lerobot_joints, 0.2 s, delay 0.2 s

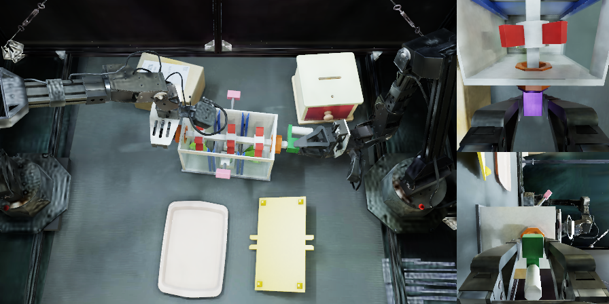R joints -67 27 70 100 91 84, 95 -192 102, -24 97 0, 1 0 100, 28. L joints 19 9 14 1 67 25, 132 121 108, 1 1 -100, -99 11 -1, 24. Camera -308 -24 1066, 37 0 -93, 0 -100 0
{"right_j1.pos": -66.9, "right_j2.pos": 26.5, "right_j3.pos": 69.8, "right_j4.pos": 100.4, "right_j5.pos": 91.0, "right_j6.pos": 84.1, "right_grip.pos": 44, "left_j1.pos": 19.4, "left_j2.pos": 8.9, "left_j3.pos": 14.0, "left_j4.pos": 0.7, "left_j5.pos": 66.9, "left_j6.pos": 24.7, "left_grip.pos": 38}

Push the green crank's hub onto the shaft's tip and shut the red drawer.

{"right_j1.pos": -62.5, "right_j2.pos": 26.4, "right_j3.pos": 68.6, "right_j4.pos": 104.7, "right_j5.pos": 91.2, "right_j6.pos": 85.3, "right_grip.pos": 0, "left_j1.pos": 19.4, "left_j2.pos": 8.9, "left_j3.pos": 14.0, "left_j4.pos": 0.8, "left_j5.pos": 67.0, "left_j6.pos": 24.6, "left_grip.pos": 0}
